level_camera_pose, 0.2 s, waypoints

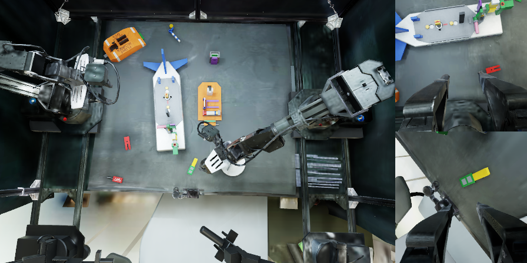R 24 879 35, -57 79 -22, 62 59 52, 32. L -275 706 249, 48 88 -1, -3 0 -100, 38. Camera 963, 0 98 18, 100 0 0
R506720259443579478562559552032 L431677312548588499497500400038

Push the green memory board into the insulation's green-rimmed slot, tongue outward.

R504721260452586484581550530032 L431677312548588499497500400039
